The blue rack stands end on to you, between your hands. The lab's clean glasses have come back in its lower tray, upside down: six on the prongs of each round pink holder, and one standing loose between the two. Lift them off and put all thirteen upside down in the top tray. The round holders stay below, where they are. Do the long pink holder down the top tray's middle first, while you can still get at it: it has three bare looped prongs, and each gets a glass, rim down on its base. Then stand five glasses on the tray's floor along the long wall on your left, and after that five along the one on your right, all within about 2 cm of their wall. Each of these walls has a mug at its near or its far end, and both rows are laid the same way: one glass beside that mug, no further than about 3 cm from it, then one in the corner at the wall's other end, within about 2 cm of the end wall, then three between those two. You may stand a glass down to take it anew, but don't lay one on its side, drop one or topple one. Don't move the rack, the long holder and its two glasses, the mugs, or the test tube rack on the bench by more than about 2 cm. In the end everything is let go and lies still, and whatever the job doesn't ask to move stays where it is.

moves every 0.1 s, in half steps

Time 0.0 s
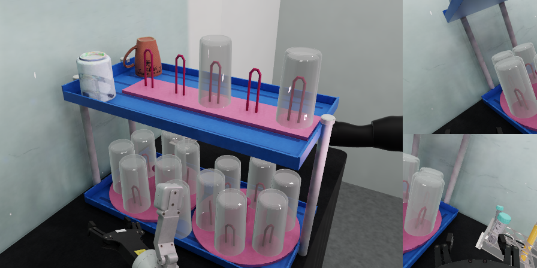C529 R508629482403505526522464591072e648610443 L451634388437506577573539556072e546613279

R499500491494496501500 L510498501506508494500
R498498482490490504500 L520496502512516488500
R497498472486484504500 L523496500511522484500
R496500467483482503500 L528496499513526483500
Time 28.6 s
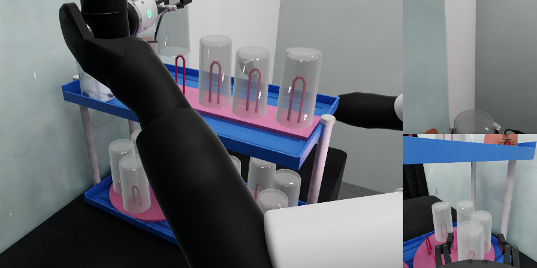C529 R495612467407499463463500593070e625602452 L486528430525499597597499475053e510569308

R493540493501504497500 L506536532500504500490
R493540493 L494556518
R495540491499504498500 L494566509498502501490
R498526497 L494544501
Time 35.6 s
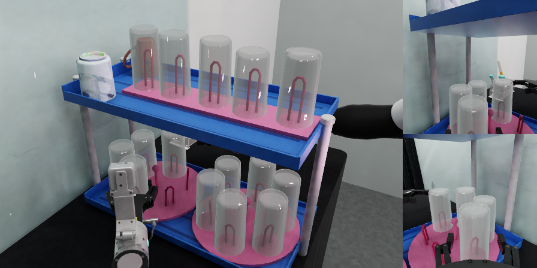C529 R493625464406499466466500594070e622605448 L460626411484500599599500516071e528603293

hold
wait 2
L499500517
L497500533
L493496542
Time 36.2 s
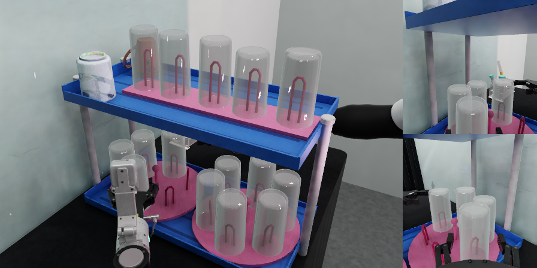C529 R493625464406499466466500594070e622605448 L460627415484501599599499516071e528603296

L490494541
L493494537
L496494524
L497496518
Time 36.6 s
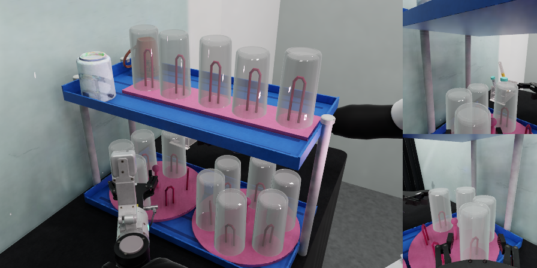C529 R493625464406499466466500594070e622605448 L459626421484501599599499516071e527603303

L494498518
L497496518
L496494517
L496496517
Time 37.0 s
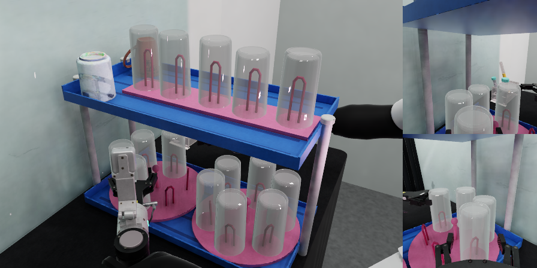C529 R493625464406499466466500594070e622605448 L459626424484501599599499516071e526603306

L496496517
L497496514
L497494507
L499496503
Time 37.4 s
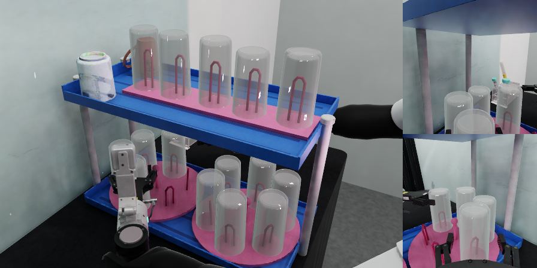C529 R493625464406499466466500594070e622605448 L458626426484501599599499516071e526602309

hold
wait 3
L500496500501500502472
L500498500501500502472
L500500500500500500482
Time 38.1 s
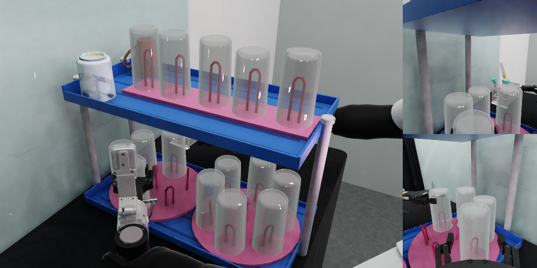C529 R493625464406499466466500594070e622605448 L458626426484500599599500516055e526602308

L500500500500500500488
L499482498502500499488
L499464498502500499488
L492436491504498500490
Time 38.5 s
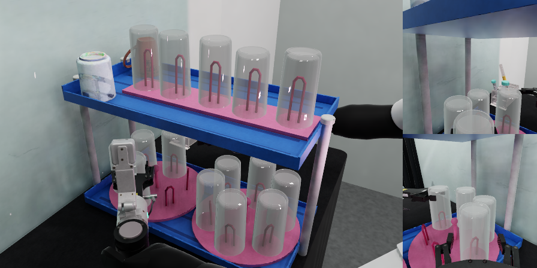C529 R493625464406499466466500594070e622605448 L458622426484500599599499516055e525602306

L490418483509498499490
L482412467509500499490
L474418455
L462418439
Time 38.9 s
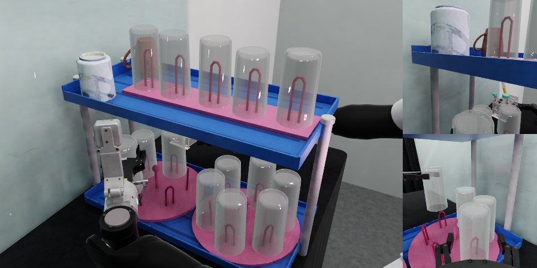C529 R493625464406499466466500594070e622605448 L455607419484498599599496516055e523598298

L457414430
L457410430500498504490
L462406434498498504490
L474394450
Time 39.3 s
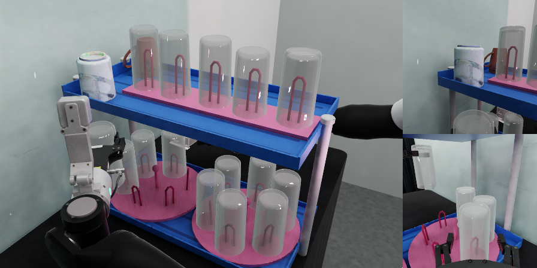C529 R493625464406499466466500594070e622605448 L447591406484499599599497516055e520592289

L479384461499500506490
L488378477
L492372484
L501374497502500503490
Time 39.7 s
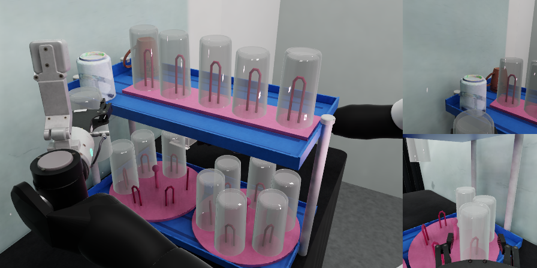C529 R493625464406499466466500594070e622605448 L445569402484501599599498516055e517584286

L505374504
L514388515502500503490
L519404523
L528430537
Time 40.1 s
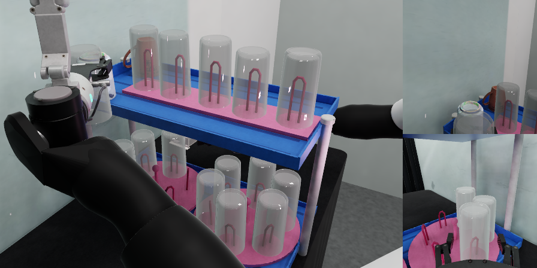C529 R493625464406499466466500594070e622605448 L448551406483502599599499517055e514579289

L533446546
L536468555e495508538
L538480559e497514542
L537494557
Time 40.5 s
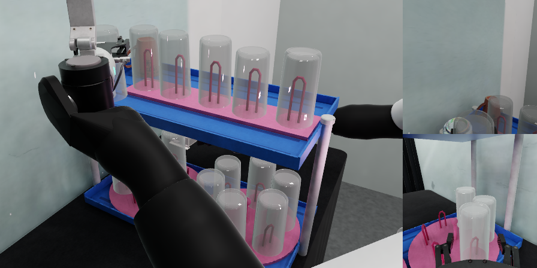C529 R493625464406499466466500594070e622605448 L454546416483501599599500517055e513579295

L530504549
L521506534
L513512525
L507518519
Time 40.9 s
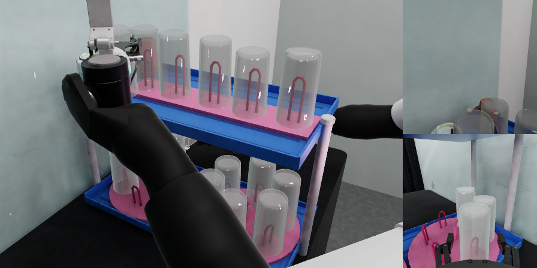C529 R493625464406499466466500594070e622605448 L458549423484501599599500516055e514581299

L505520516
L501516506
L500512500
L500514500
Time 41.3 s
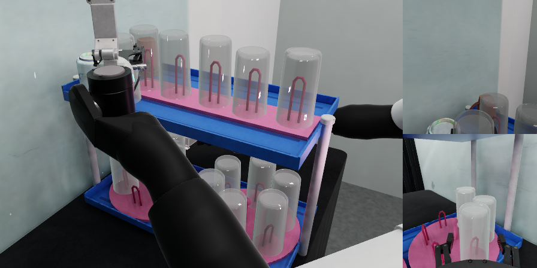C529 R493625464406499466466500594070e622605448 L458553425484501599599499516055e514583300

L500512500
L499510498
L499510498
L499508498
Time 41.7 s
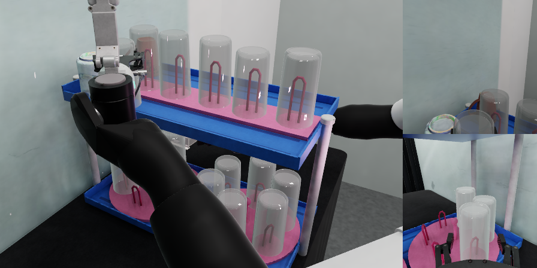C529 R493625464406499466466500594070e622605448 L458555425484500599599500516055e515584299

L499504498
L499504498
L499504498
L499504498
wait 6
L500502500500500500517
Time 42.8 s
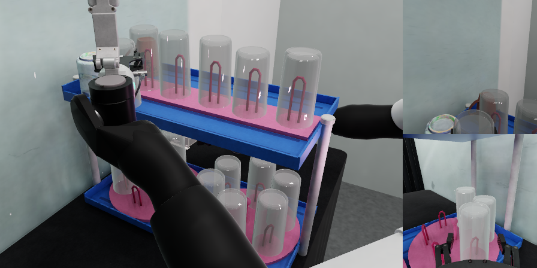C529 R493625464406499466466500594070e622605448 L458555425484500599599500516057e515584299

L500502500500500500517
L500498500500500500513
L501490502
L506490482
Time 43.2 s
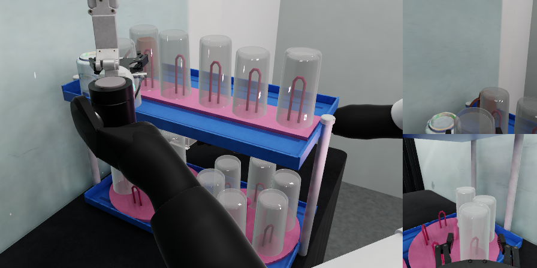C529 R493625464406499466466500594070e622605448 L459556424484500599599500516071e515585298

L507494463
L508506444503500501500
L512514436503504501500
L518526435503506501500
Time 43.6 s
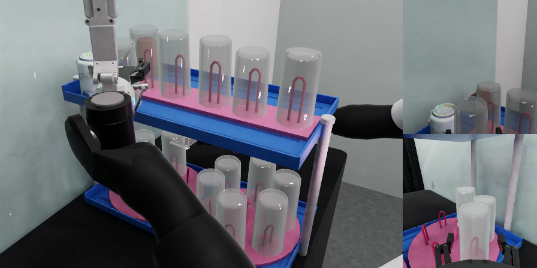C529 R493625464406499466466500594070e622605448 L461557413486499599599500514071e518586288

L521530438503506501500
L524540443502508499500
L523542446502510499500
L524546448502510499500
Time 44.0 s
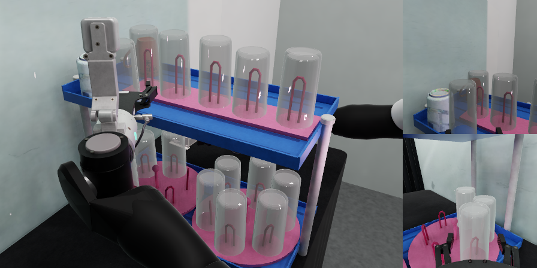C529 R493625464406499466466500594070e622605448 L466564402493497600600500507071e523588277

L526548451500510500500
L528552454500512500500
L530550458500512500500
L531554462499510498500
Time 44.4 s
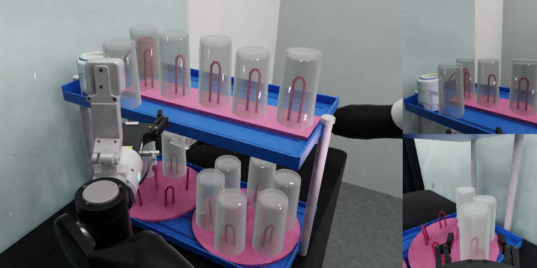C529 R493625464406499466466500594070e622605448 L472574392501496600600500499071e527588269

L534554467499510498500
L537558472500512500500
L539556476500512500500
L539560479499510498500
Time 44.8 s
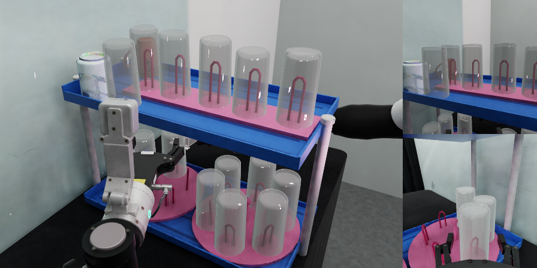C529 R493625464406499466466500594070e622605448 L480585387510496599600500490071e531588264

L541560482499510498500
L543560485499510498500
L543560485500510500500
L543560485502512499500
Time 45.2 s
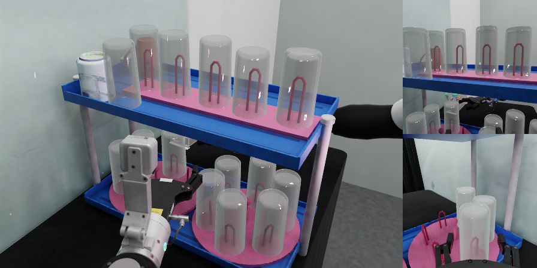C529 R493625464406499466466500594070e622605448 L489597384518496598598501482071e534590262

L542560488501512497500
L541560491501510497500
L543558490502510499500
L545560489502510499500
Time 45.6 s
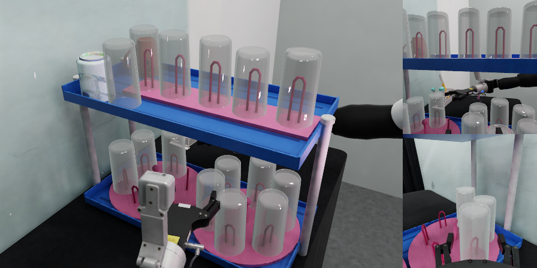C529 R493625464406499466466500594070e622605448 L497609381525495597597501475071e536593262

L543558490501510497500
L525536494
L521528496500504500500
L525530494501506502500
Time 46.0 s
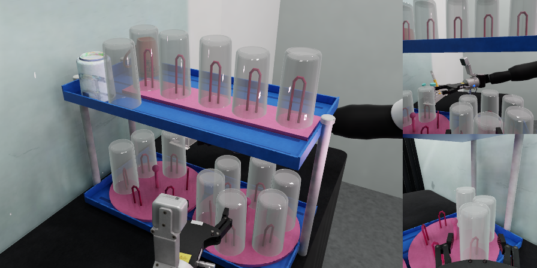C529 R493625464406499466466500594070e622605448 L503617380530494595595500470071e538595262

L527534495502506499500
L515522498
L513518499501504497500
L513516499
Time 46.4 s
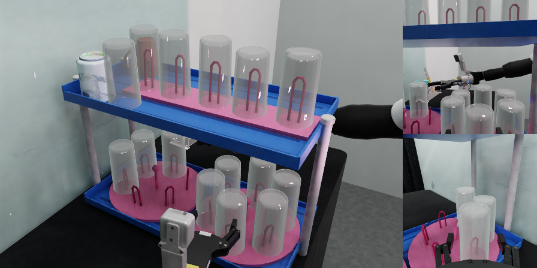C529 R493625464406499466466500594070e622605448 L507622379533494594594499467071e539597263

L512514500
L511512498501502502500
L511514498
L509512499502502499500
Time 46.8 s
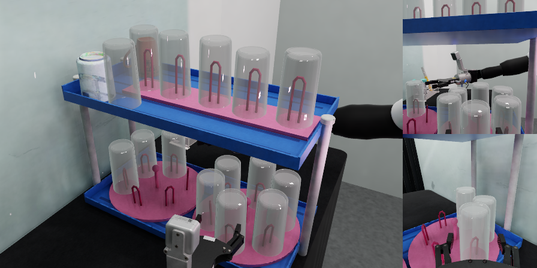C529 R493625464406499466466500594070e622605448 L509624378534494594594500466071e539598264

L511512498e492494502
L507508500502502499500e489490502
hold
hold
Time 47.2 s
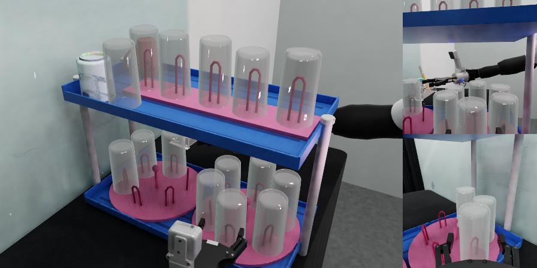C529 R493625464406499466466500594070e622605448 L510626378535493593594500465071e538598264

hold
hold
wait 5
Le518522503
Le537544510
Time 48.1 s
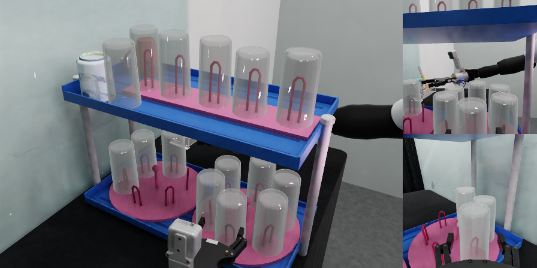C529 R493625464406499466466500594070e622605448 L510626378536493593593500464071e540599265

Le547552516
hold
L501504497
L505510497
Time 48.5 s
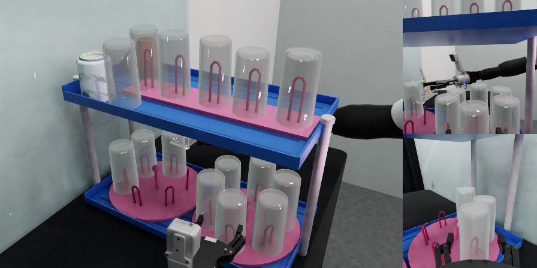C529 R493625464406499466466500594070e622605448 L510625378535492593594501465071e543604266

L505510497
L503504498
hold
hold
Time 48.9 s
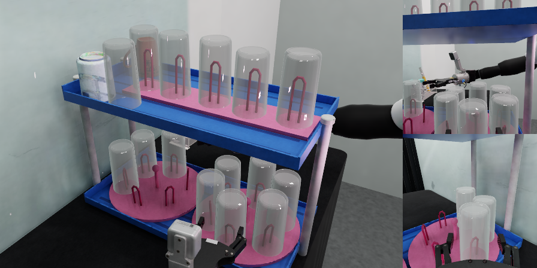C529 R493625464406499466466500594070e622605448 L510625378535492593594500465071e545605267

L507502515
L511502529
L515498540
L514496538e487498510
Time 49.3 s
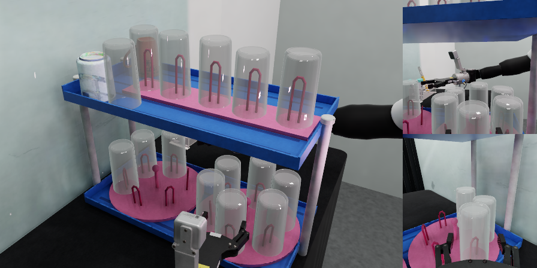C529 R493625464406499466466500594070e622605448 L512626384535492593594500465071e545607269

L514496534e485494507
L508500521
L506498517
L506498517
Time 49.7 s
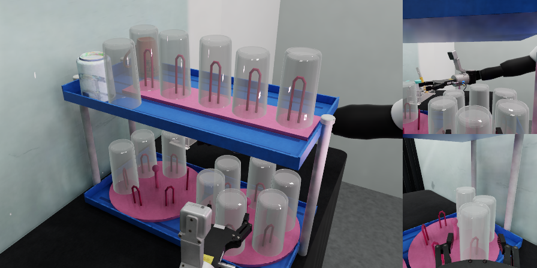C529 R493625464406499466466500594070e622605448 L514626388535493593594500465071e543606270

L508498516
L505500516
L505500516e490494504
L504498514e489494502
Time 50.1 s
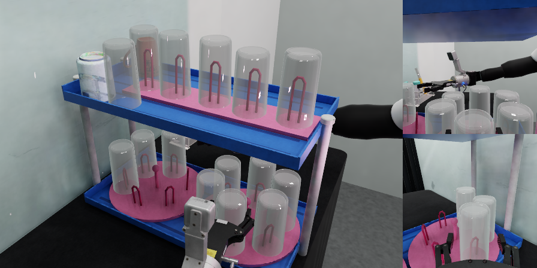C529 R493625464406499466466500594070e622605448 L515626392535492593594500465071e542607271

L504500510
L501498506
hold
hold
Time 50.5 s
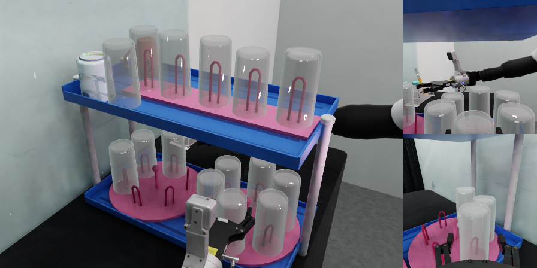C529 R493625464406499466466500594070e622605448 L516626392535492593594500465071e542606272

hold
L498500501498500501472
L498500501498500501472
L500498500500500500482
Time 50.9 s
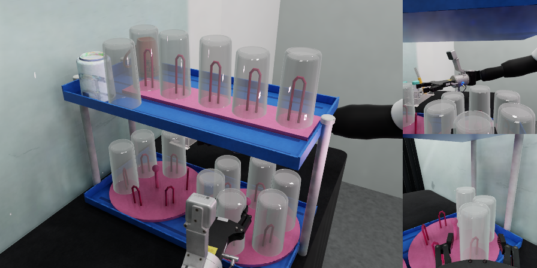C529 R493625464406499466466500594070e622605448 L516626393535493593594500465054e542606271

L500500500500500500489
L499482498500500500489
L498464497502500499489
L494436490506502499490
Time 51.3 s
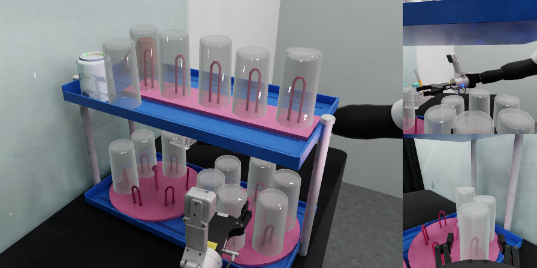C529 R493625464406499466466500594070e622605448 L515621392535492593593499464055e541604270

L491422485508502498490
L483416468506502499490
L476420454e483450461
L467424438501502502490e482440455
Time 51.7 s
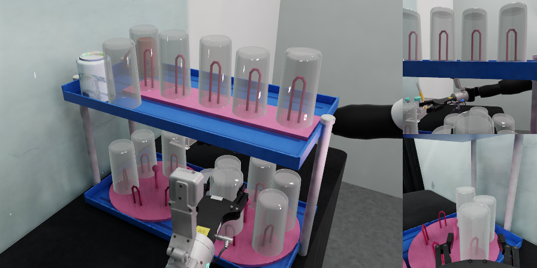C529 R493625464406499466466500594070e622605448 L512605385537488592593498463055e539597263

L463426429499504503490
L459422434498504504490
L462420441496504505490
L469406458496504505490
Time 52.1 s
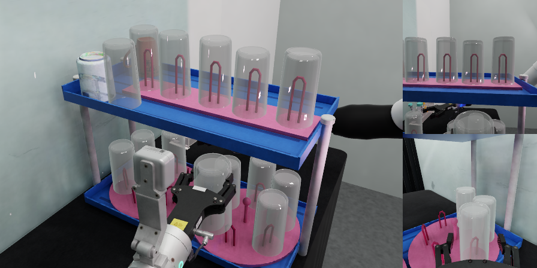C529 R493625464406499466466500594070e622605448 L504589372540490591591498460055e536586257

L476394473496504505490
L484386486
L487382494500502504490
L497382502
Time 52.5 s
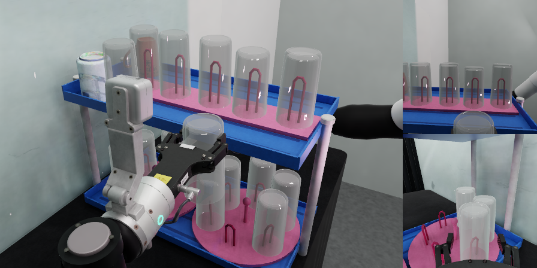C529 R493625464406499466466500594071e622605448 L501567370542493591591498458055e533578255

L502380508500502504490
L517400513
L528414515
L545444519e499476491
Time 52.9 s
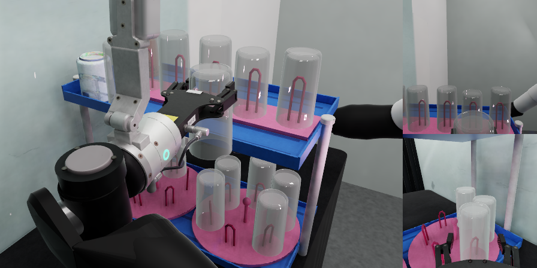C529 R493625464406499466466500594071e622605448 L505549373542493590591499458055e531575256

L555458520e503476486
L563478522
L567486522
L568498519
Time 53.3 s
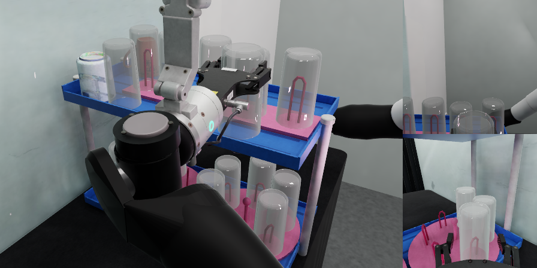C529 R493625464406499466466500594071e622605448 L517544377542493590591500458055e533570252

L569504516500502500490
L567512513
L560516510
L539516506
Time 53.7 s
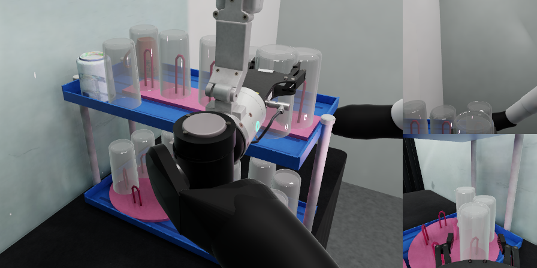C529 R493625464406499466466500594071e622605448 L529546380543493590590500457055e536564248

L528520504
L523520502
L521520499
L511520498
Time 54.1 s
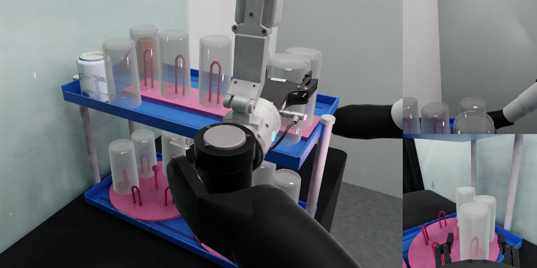C529 R493625464406499466466500594071e622605448 L534550380543493590590500457055e538559246

L503522501
L501518502
L500514500
L500514500
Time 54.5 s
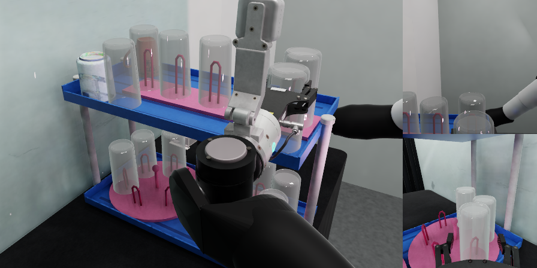C529 R493625464406499466466500594071e622605448 L534553380543494590590500457055e538558246

L500516500
L500510500
L500504500
L500504500
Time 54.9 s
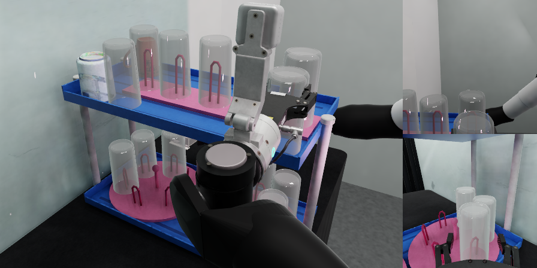C529 R493625464406499466466500594071e622605448 L534555380543493590590500457055e538560246

L500504500
L500504500
L500504500
L500504500
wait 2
Le501534502
Le505564504
L497504499e507574507
Le507572512
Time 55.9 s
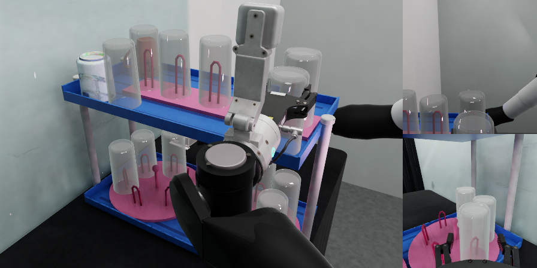C529 R493625464406499466466500594071e622605448 L534555380543493590590500457055e539570248

Le508570516
Le508570521
hold
hold
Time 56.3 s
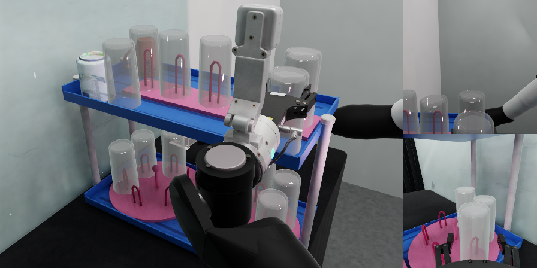C529 R493625464406499466466500594071e622605448 L534555380543493590590500457055e540581250

hold
hold
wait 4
L500502500500500500518
L500502500500500500518
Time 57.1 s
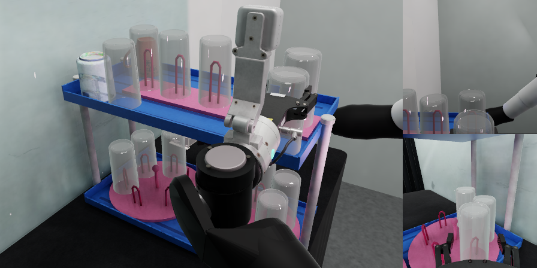C529 R493625464406499466466500594071e622605448 L534555380543493590590500457063e540581250

L500498500500500500513
L500496500
L491496482
L483496466
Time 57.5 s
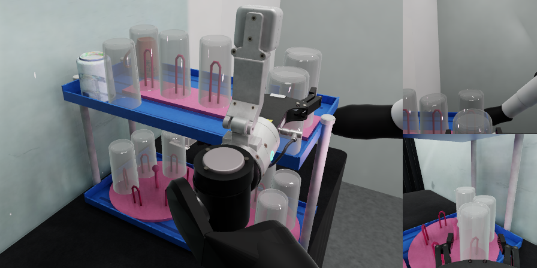C529 R493625464406499466466500594071e622605448 L533555378544493590590500456071e542581249

L476514454498496501500
L476528449496494500500
L486544455496490498500
L496554463497488499500
